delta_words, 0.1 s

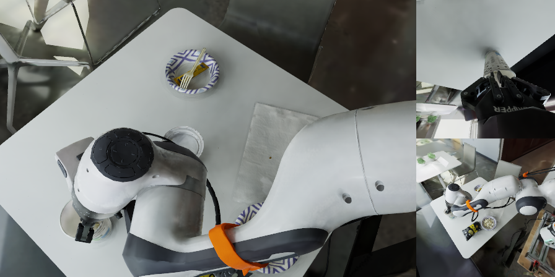R -237 667 167, -40 92 1, -11 -3 -99, 17. Camera 765, 0 89 45, 100 -1 0

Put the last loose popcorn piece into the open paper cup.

R left 4 down 2 near 5 tipaway 1 ccw 1 open 5
